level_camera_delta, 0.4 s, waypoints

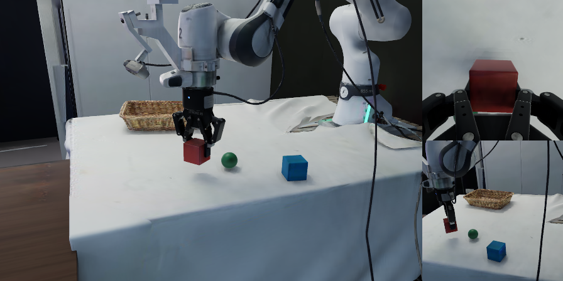R -31 346 858, 0 100 0, -86 0 52, 50. Camera 411, 0 35 94, 100 0 0

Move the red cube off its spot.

R507533468501500500460
